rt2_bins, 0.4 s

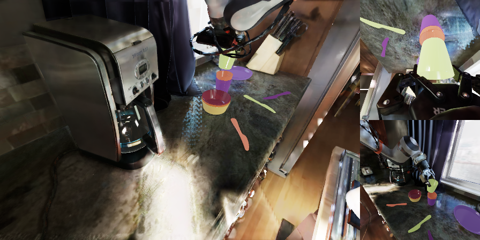R 613 -177 203, 4 -61 -79, 100 6 1, 76. Camera 258 541 428, 52 -60 -61, -75 -67 1

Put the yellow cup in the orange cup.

0 134 127 121 114 127 125 152
